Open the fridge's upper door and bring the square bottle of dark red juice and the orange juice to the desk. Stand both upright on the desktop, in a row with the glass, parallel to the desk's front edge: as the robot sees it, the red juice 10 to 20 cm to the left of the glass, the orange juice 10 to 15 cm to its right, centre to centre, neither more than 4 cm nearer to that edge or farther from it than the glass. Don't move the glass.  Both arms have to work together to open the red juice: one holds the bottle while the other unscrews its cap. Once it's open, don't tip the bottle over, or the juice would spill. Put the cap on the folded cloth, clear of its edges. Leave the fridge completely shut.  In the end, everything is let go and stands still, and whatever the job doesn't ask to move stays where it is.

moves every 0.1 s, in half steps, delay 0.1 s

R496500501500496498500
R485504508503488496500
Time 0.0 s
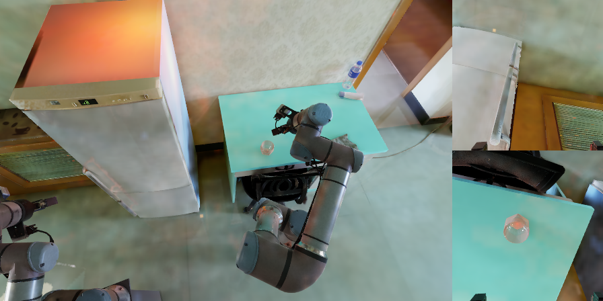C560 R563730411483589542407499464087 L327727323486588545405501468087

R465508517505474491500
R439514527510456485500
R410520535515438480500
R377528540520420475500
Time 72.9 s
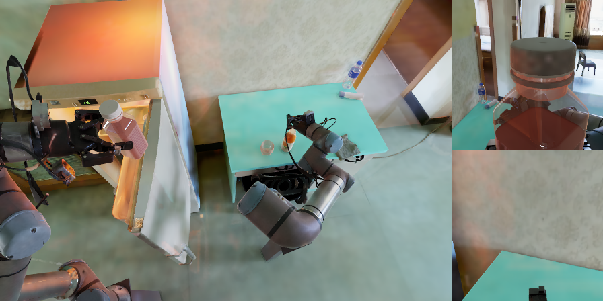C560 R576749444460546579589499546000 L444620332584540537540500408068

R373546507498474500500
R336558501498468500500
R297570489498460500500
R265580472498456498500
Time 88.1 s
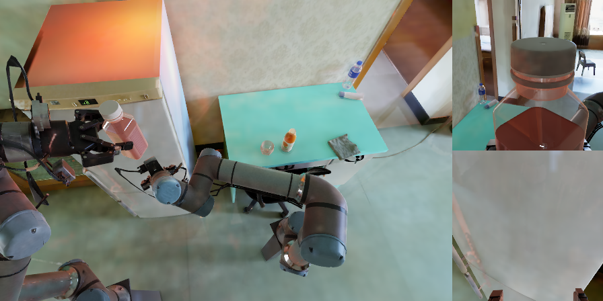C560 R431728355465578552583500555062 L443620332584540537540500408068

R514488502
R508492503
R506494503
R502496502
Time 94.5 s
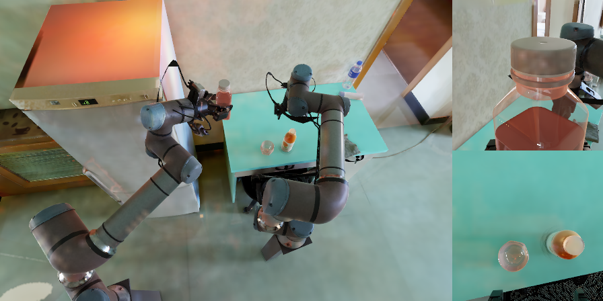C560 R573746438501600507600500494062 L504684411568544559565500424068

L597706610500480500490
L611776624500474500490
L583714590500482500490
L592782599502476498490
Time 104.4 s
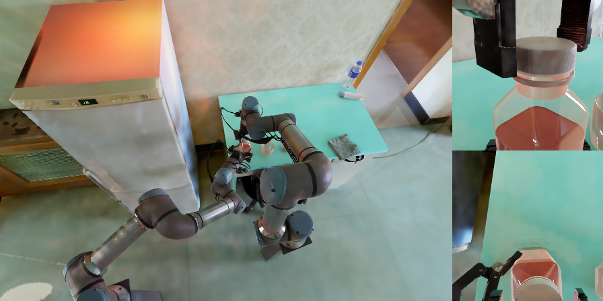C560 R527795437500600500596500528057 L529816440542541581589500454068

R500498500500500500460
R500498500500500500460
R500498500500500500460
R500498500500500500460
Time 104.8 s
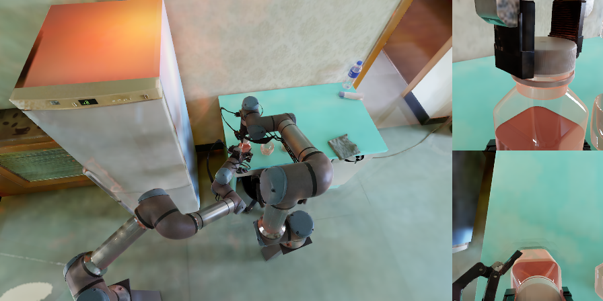C560 R527795437500600499596500528040 L529816440542541581589500454068

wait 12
R500500502500454500490
R500498502500408500490
R500498500500366500490
R500498500500338500490 L500504500
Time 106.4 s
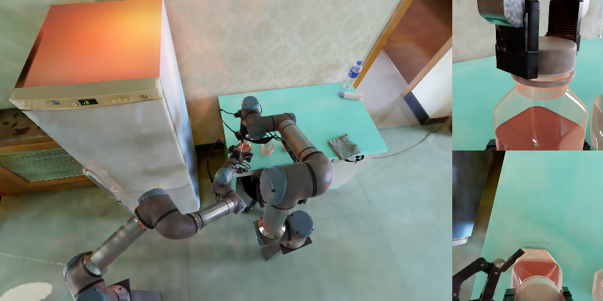C560 R527795437500600500590500543040 L529816440542541581589500454068

R500498500500324500490 L500504500
R500498500500316500490 L500506500
R500498500500310500490 L500506500
R500496498500306500490 L500506498
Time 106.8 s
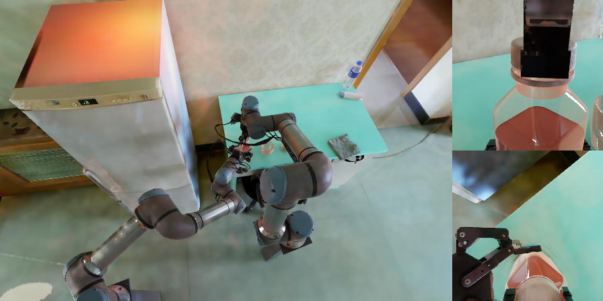C560 R527795438500600500543500590040 L529816440542541581589500454068

R500496498500300500490 L500506498
R500496498500296500490 L500506498
R500500498498290500490
R501502496498286500490
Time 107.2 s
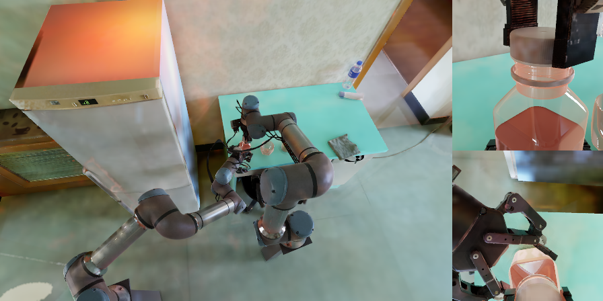C560 R527794438500600501466499594040 L529816440542541581589500454068

R501502496498280500490
R501502496498276500490
R501498496498316500490
R501494496498358500490
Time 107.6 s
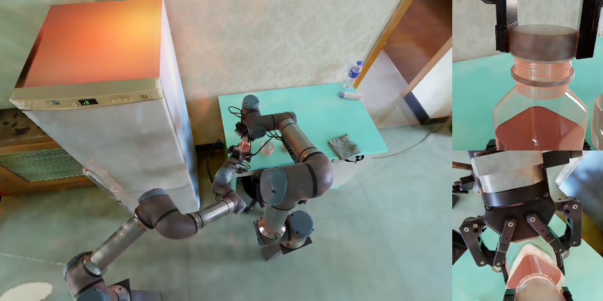C560 R527793438500600501413500549040 L529816440542541581589500454068

R501486496498398500490
R501478496498438500490
R501460496498466500490
R501444496498484500490
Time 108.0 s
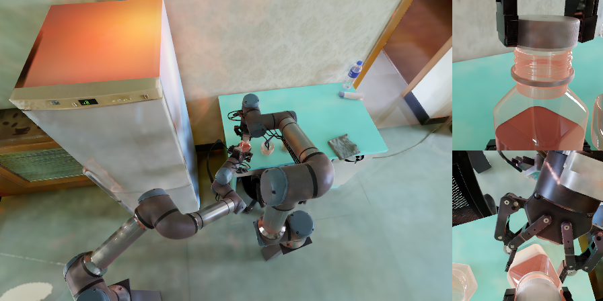C560 R527791438500600501400500510040 L529816440542541581589500454068

R501420496498492500490
R501402496
R501420496
R501444496
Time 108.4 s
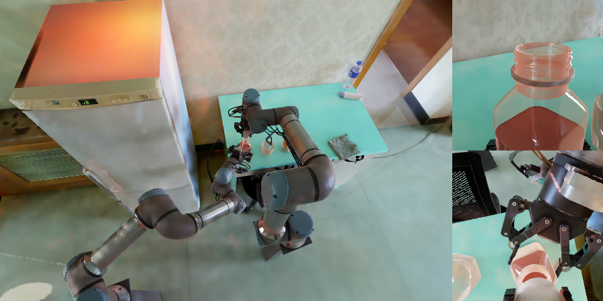C560 R527780438500600501400500506040 L529816440542541581589500454068

R501470494
R501488496
R501498496
R500504498
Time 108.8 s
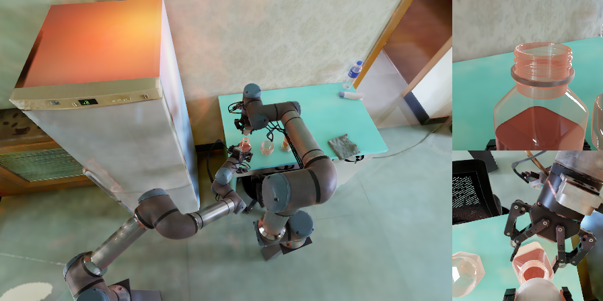C560 R527776438500600500400500506040 L529816440542541581589500454068

R500508498
R500508500
R500508500
R500508500
R500506500
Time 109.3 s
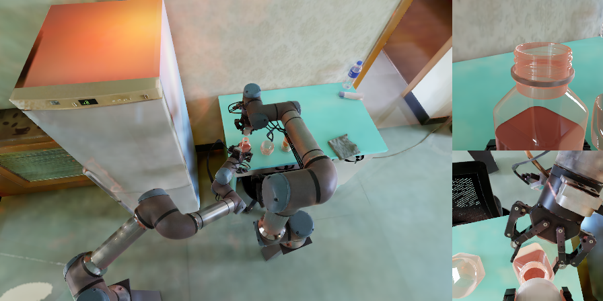C560 R527776437500600500400500506040 L529816440542541581589500454068

hold
hold
hold
hold
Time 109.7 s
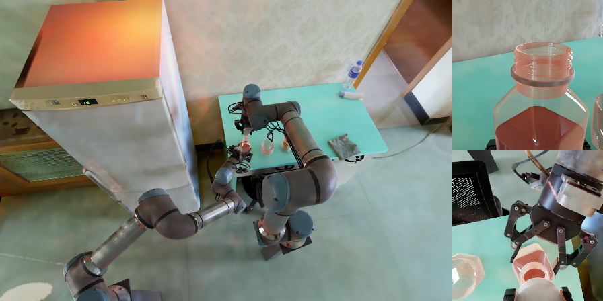C560 R527777437500600500400500506040 L529816440542541581589500454068

hold
R511502510500504500490
R539512534500512500490
R588528570500524500490
R651548610500540500490
R719570641500556500490
R690562618500548500490
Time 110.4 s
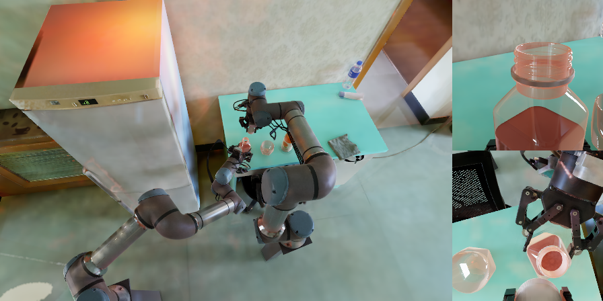C560 R536780445500600500401500515040 L529816440542541581589500454068

R744578624500558500490
R687558587500542500490
R753578593500554500490
R698560567500542500490
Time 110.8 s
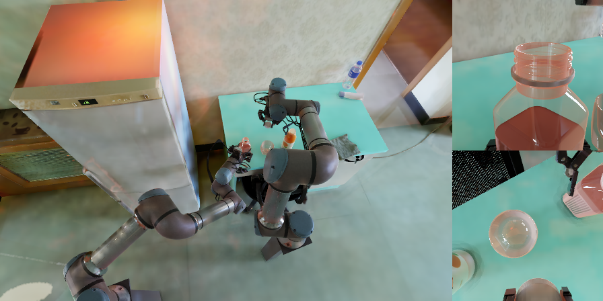C560 R565789460500600499408500538040 L529816440542541581589500454068

R771584568500556500490
R711566546500544498490
R786588537500558498490
R723568522502544498490
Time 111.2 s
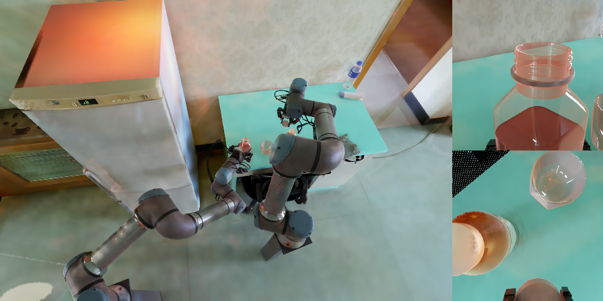C560 R590797467500600499416500554040 L529816440542541581589500454068

R790590506502558500490
R723570498502544500490
R779590476500554500490
R714568474500542500490
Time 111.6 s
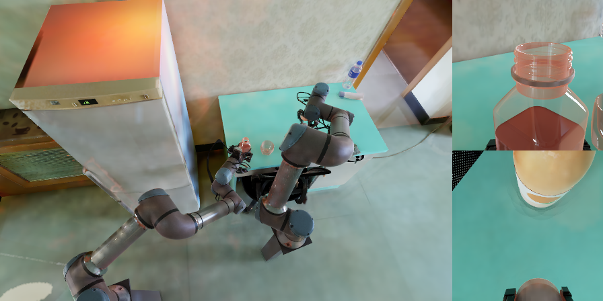C560 R624808469500600500431500572040 L529816440542541581589500454068

R758586450500550500490
R695566457500538500490
R726578435500546500490
R731582418500546500490
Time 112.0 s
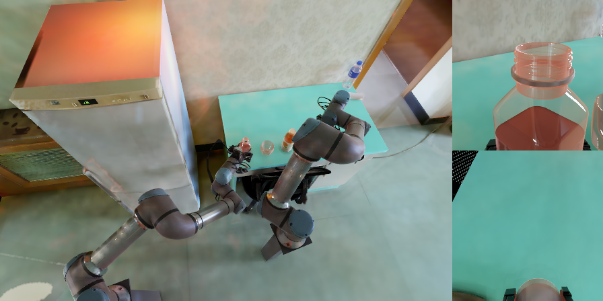C560 R649816465500600500444500583040 L529816440542541581589500454068

R684566431500538500490
R671562427500536500490
R628548441500526500490
R589532457500518500490
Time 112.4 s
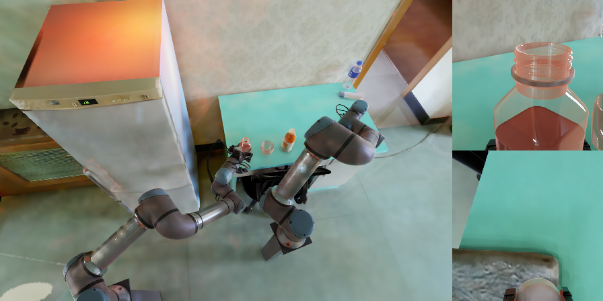C560 R672825456500600500459500591040 L529816440542541581589500454068

R557520474500512500490
R530510486500506500490
R515504494
R509502497
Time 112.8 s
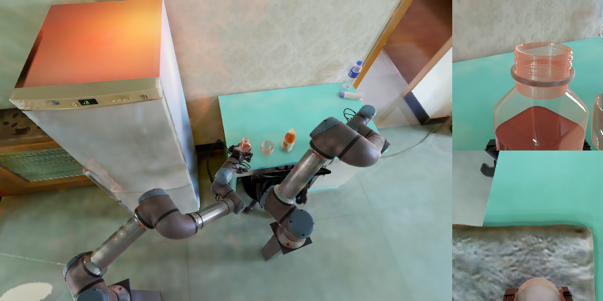C560 R681828452500600500464500593040 L529816440542541581589500454068

R504502499
hold
hold
hold
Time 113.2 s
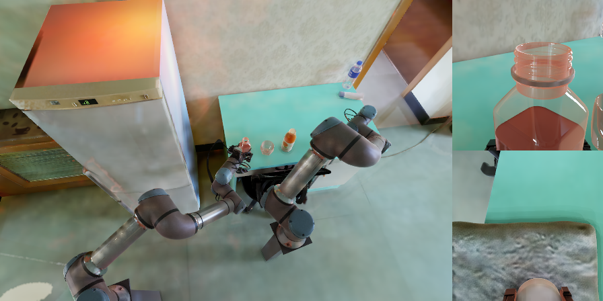C560 R681828452500600500465500594040 L529816440542541581589500454068

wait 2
R500502500
R500504500
R500506500
R498508500
R498510500
R498510500
R498510500
R498508500
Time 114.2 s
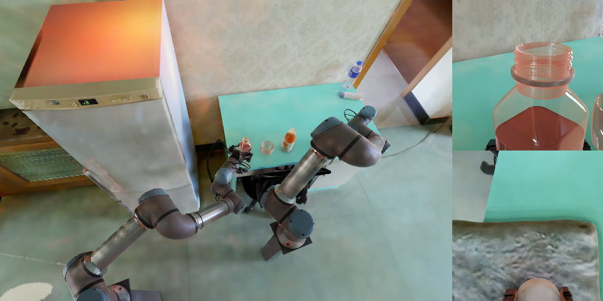C560 R682829452500600500465500594040 L529816440542541581589500454068

R498508500
R498508500
R498510500
R498510500
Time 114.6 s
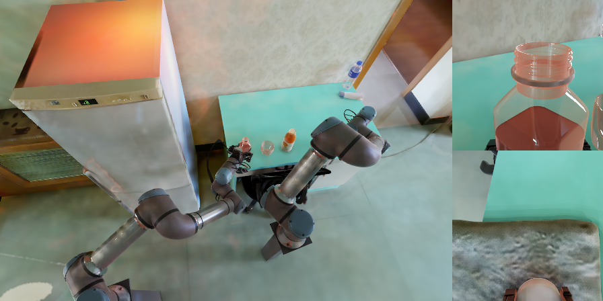C560 R682830452500600500465500594040 L529816440542541581589500454068

R498510500
R498510500
R500500500
hold
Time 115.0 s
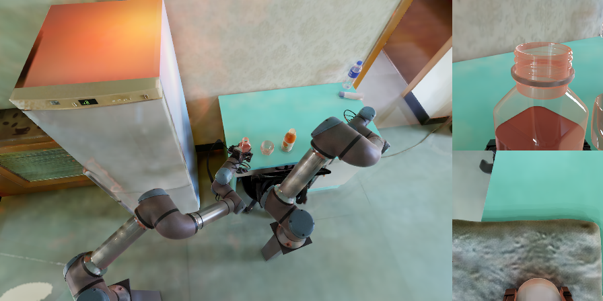C560 R682831452500600500465500594040 L529816440542541581589500454068

hold
hold
hold
hold
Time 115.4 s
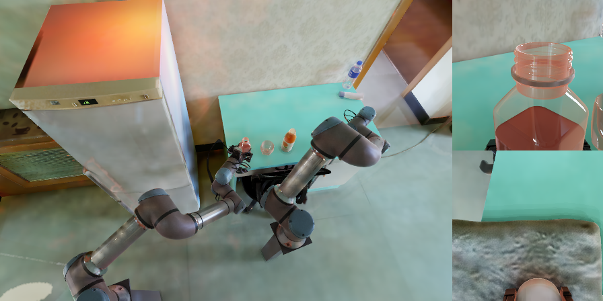C560 R682831452500600500465500594040 L529816440542541581589500454068

hold
hold
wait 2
R500500500500500500514 L500502500500500500520
R500500500500500500512 L500502500500500500520
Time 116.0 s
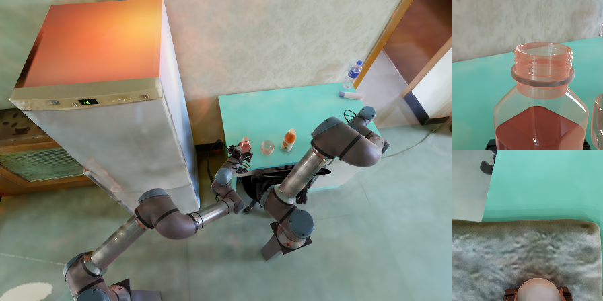C560 R682831452500600500465500594040 L529816440542541581589500454068

R500500500500500500512 L500502500500500500520
R500500500500500500512 L500502500500500500520
R500500500500500500512 L500502500500500500515
hold
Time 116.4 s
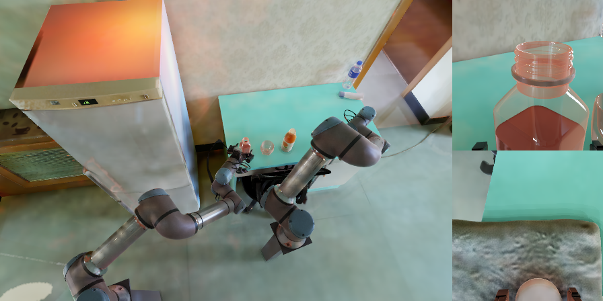C560 R682831452500600500465500594052 L529816440542541581589500454087

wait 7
R500488500 L495490491
R500476500 L491484480
R500446500500500500510 L478464458
R500418500500500498510 L469442439
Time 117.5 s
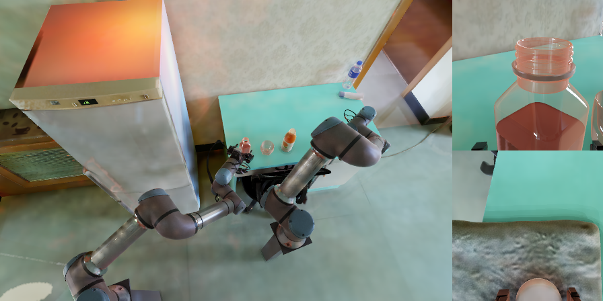C560 R682830452499600500465500594052 L528816439542541581589500454087

R500386500500500498510 L456420416
R500360500500500498510 L447404399
R500344500500500500505 L442390388
R498336500 L439382383
